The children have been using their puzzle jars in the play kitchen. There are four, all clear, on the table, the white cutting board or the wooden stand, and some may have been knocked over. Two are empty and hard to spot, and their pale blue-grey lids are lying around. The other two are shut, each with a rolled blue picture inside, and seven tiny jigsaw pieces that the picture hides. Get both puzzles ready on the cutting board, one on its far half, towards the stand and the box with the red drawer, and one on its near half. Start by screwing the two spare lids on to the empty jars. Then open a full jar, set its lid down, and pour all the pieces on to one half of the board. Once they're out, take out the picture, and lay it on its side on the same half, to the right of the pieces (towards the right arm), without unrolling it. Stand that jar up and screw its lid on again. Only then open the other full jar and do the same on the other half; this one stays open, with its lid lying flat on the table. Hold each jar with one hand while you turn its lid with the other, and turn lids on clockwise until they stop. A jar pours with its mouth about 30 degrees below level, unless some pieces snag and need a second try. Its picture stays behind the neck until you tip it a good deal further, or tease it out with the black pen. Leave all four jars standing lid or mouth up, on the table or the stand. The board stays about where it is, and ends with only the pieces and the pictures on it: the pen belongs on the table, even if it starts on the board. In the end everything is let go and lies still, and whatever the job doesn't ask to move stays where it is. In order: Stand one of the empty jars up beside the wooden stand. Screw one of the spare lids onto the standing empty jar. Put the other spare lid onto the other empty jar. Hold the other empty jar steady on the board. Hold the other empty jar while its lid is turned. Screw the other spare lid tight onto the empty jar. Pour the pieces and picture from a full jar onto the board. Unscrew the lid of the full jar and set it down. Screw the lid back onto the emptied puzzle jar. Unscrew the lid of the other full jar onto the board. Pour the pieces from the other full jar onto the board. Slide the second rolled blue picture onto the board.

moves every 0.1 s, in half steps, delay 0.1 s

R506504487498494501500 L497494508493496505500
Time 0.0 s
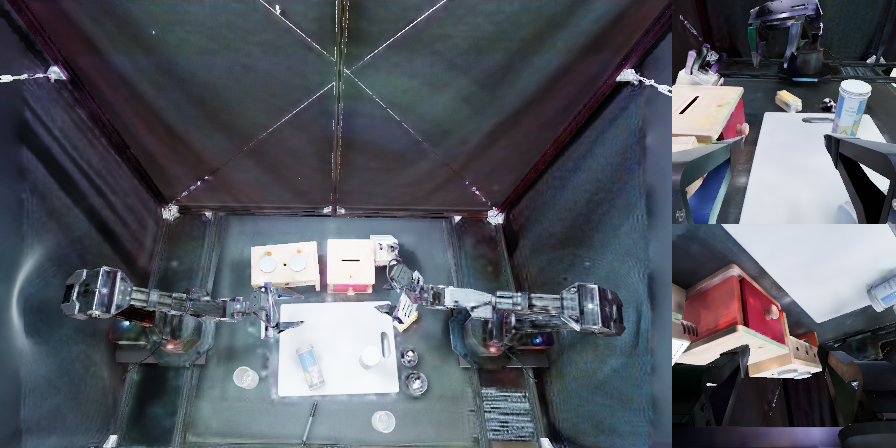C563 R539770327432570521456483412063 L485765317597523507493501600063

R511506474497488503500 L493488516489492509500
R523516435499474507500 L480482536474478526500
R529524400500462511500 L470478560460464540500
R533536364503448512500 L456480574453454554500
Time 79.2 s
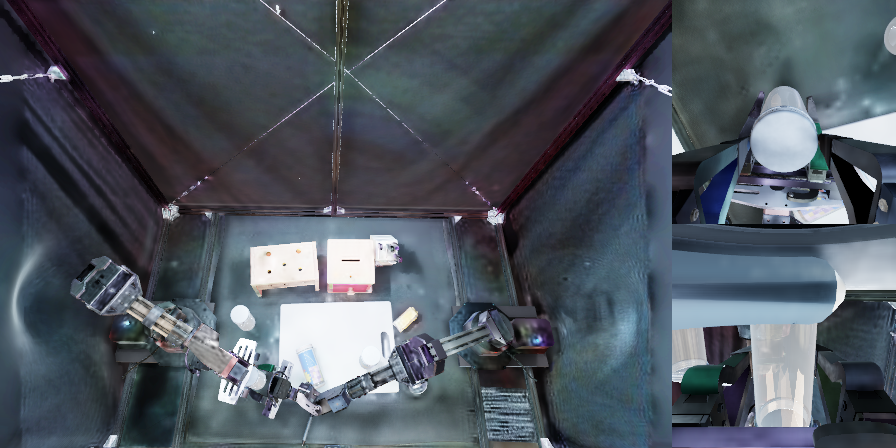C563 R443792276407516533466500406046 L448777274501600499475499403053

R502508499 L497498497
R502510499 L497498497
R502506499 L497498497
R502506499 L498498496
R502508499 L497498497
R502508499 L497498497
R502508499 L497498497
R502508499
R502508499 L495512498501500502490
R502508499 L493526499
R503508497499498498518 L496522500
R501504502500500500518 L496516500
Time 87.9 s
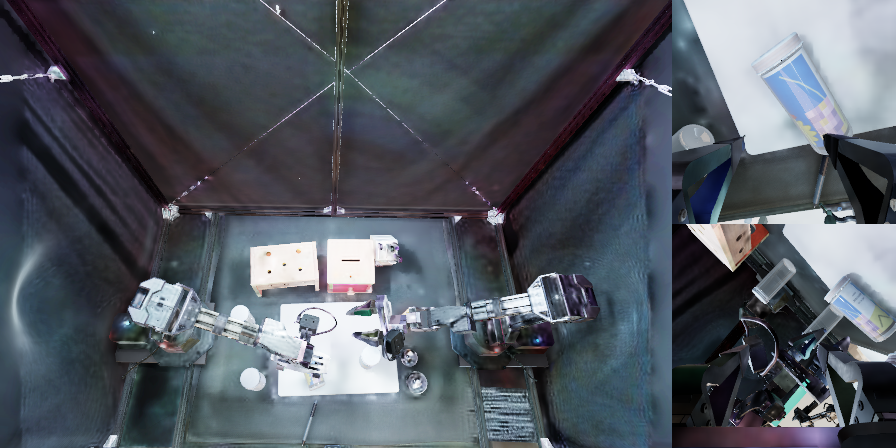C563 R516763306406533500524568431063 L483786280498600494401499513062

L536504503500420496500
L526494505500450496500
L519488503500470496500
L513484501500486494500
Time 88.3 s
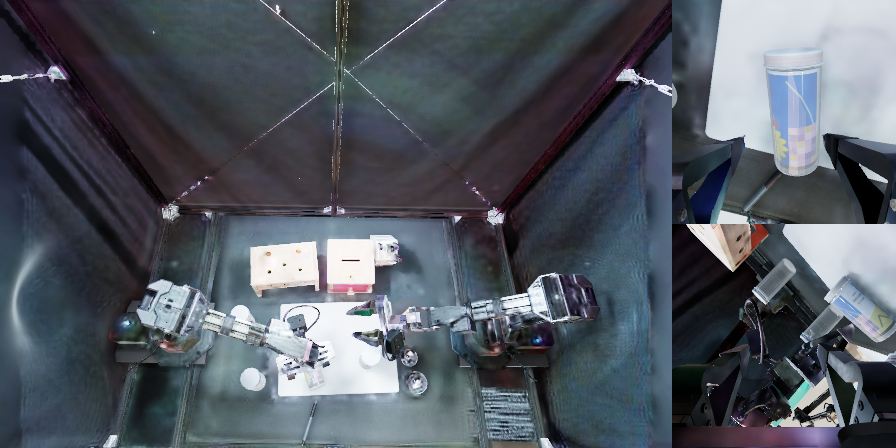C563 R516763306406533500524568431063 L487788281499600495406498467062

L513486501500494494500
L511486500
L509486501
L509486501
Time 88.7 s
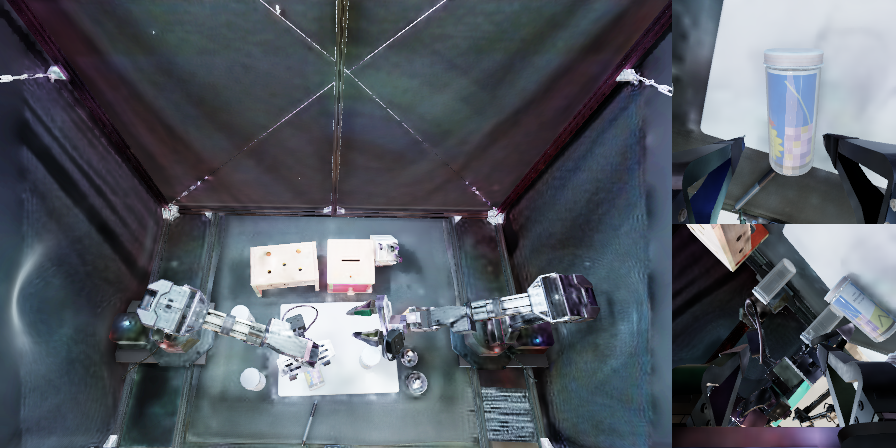C563 R516763306406533500524568431063 L487788281500600495407498463062

L509486501
L509486501
L509486501
L506488500
L504492498
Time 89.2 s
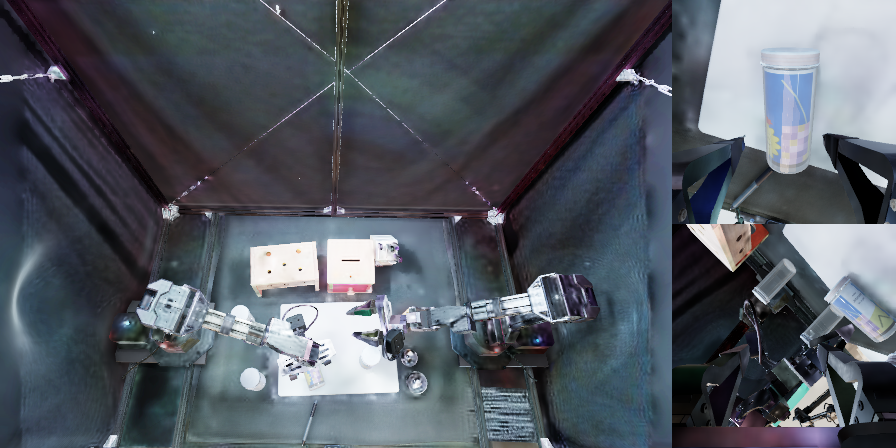C563 R516763306406533500524568431063 L488787281501600495407499463062

L502494499
hold
hold
hold
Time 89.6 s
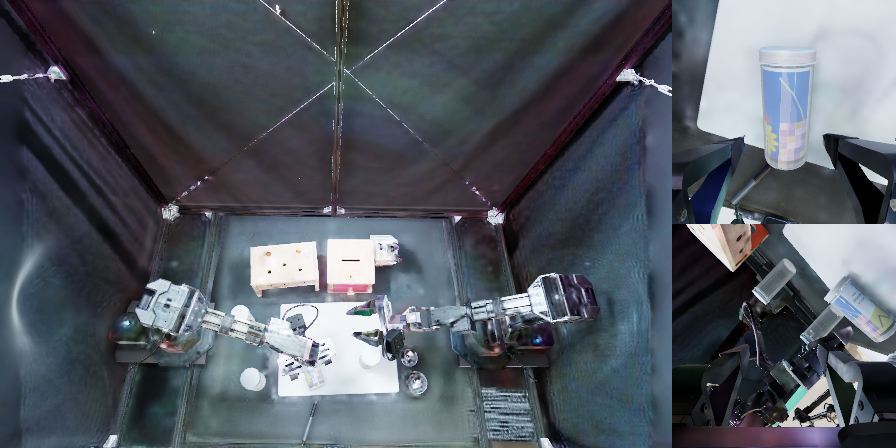C563 R516763306406533500524568431063 L489787281502600494407500463062

hold
L498522501499500503500
L494542502500500504500
L493562503
L486578503501502508500
L486574503500502506500
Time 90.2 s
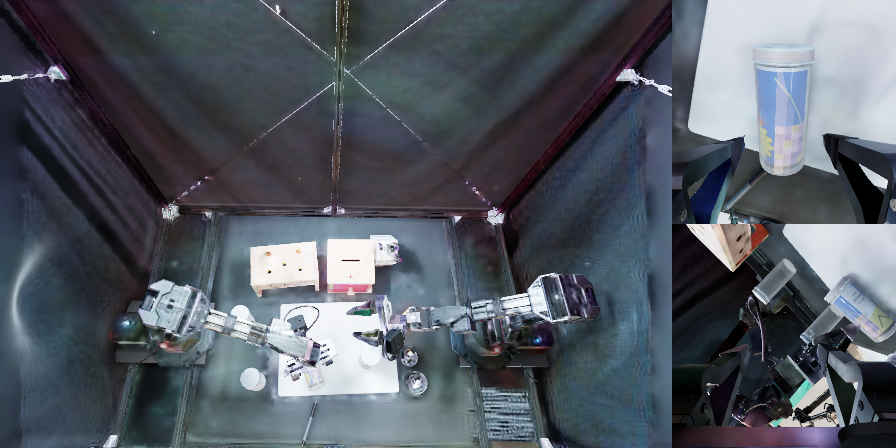C563 R516763306406533500524568431063 L490791281504600494407501462062

L486570503502502506500
L486558503502500506500
L486548503500500506500
L486538502500500506500
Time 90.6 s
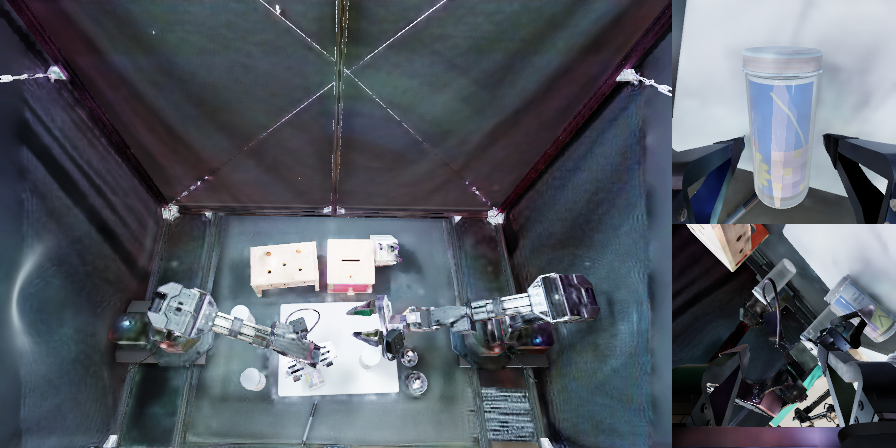C563 R516763306406533500524568431063 L490799281504600494407501463062

L486534503500500506500
L488524503
L493514503502502504500
L490514502
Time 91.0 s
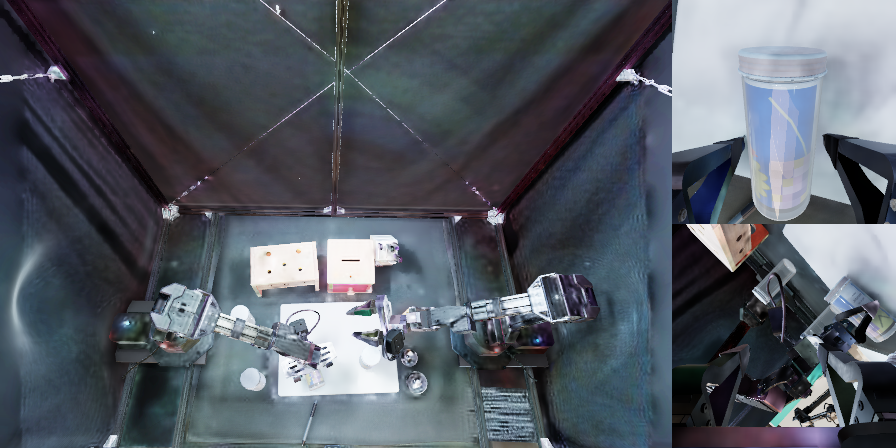C563 R516763306406533500524568431063 L490801281503600494407501462062

L492514501
L492514501499500503460
L492514501502502504460
L490512502502500504460
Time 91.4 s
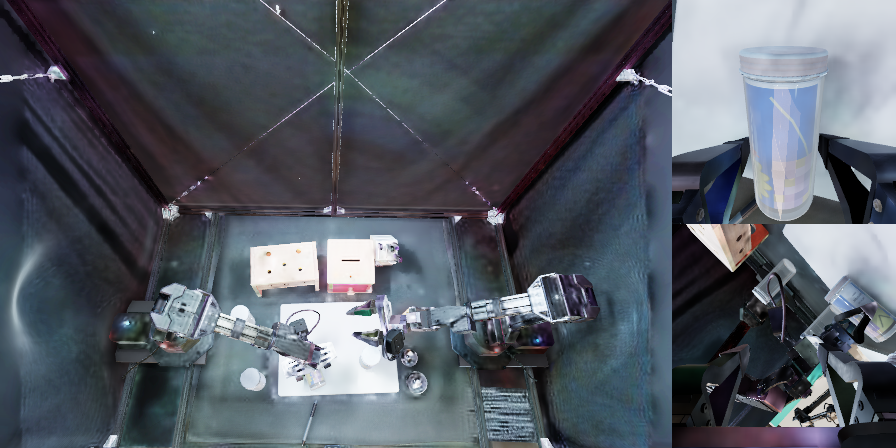C563 R516763306406533500524568431063 L490801281504600494407501462049

L488512503502502504460
L490512502502502504460
L490512502502500504460
L494510500
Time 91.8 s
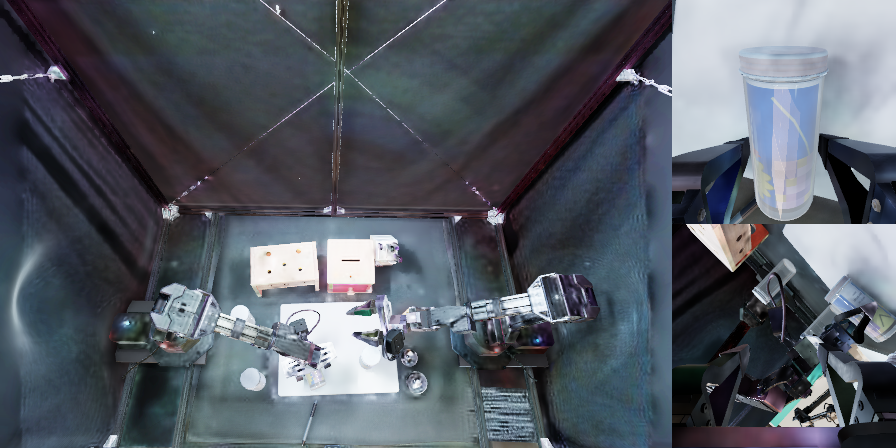C563 R516763306406533500524568431063 L490801281504600494407501462048

L492510501
R498492496488502496500 L496486502501502502490
R496482491475506493500 L498464501500502500490
R496476480449516482500 L497450499500510494490
R494468470426526472500 L506436498498518486490
R496468458410536463500 L522434491501542465490
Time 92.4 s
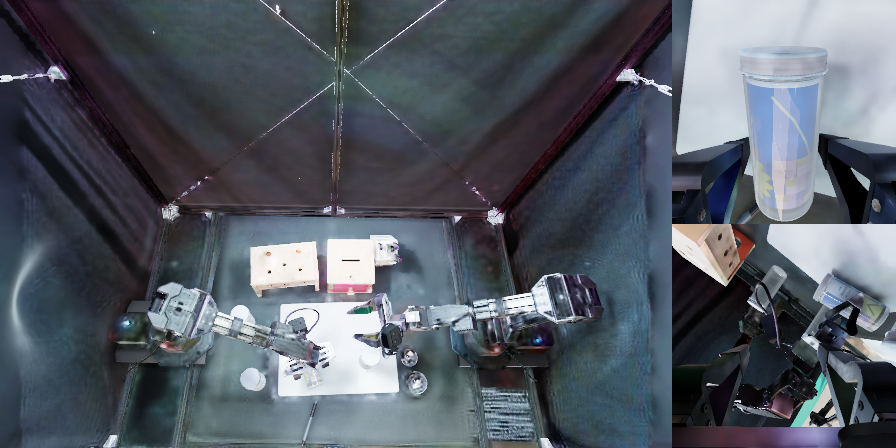C563 R517762305409542499523549416063 L489798282503600495406501466048

R496468452402544460500 L535438486503562449490
R496474452405554458500 L547444479505574433490
R495482450415558455500 L550450473509578427490
R496478452426566455500 L552454473514576423490
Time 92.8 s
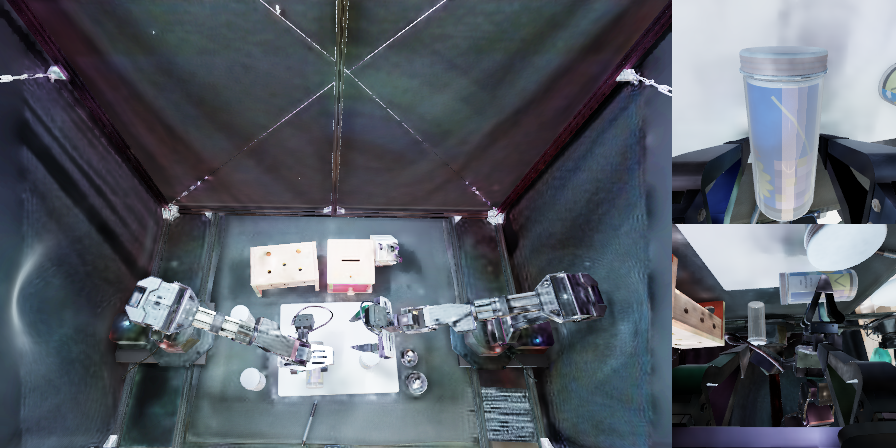C563 R517759298422562495496487401063 L494790281529595492405529504048

R498476451430572455500 L553454472520572421490
R499472451440580458500 L553464472527570422490
R499468451447584459500 L553470470533566422490
R500470452456588460500 L553470470541562421490
